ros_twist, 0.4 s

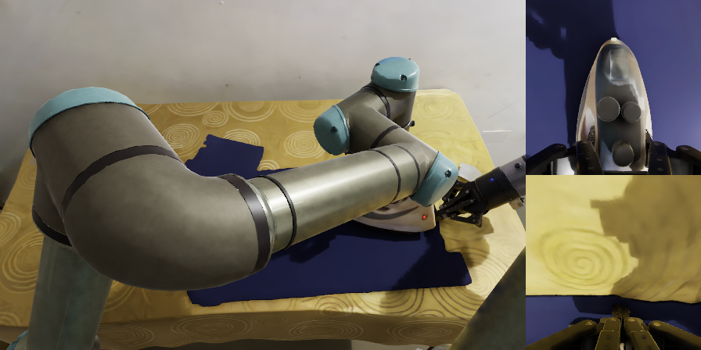R 501 -332 18, -6 70 -71, -100 -8 1, 2. L 528 -189 97, -1 -8 -100, 99 -15 0, 44. Camera 15 10 775, 63 8 -77, 4 -100 -7

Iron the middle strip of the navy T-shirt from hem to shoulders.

right_twist: {linear: {x: 0.000, y: 0.000, z: 0.000}, angular: {x: 0.00, y: 0.00, z: 0.00}}
right_gripper: {position: 0.001}
left_twist: {linear: {x: -0.004, y: 0.045, z: -0.005}, angular: {x: 0.00, y: 0.00, z: 0.00}}
left_gripper: {position: 0.004}
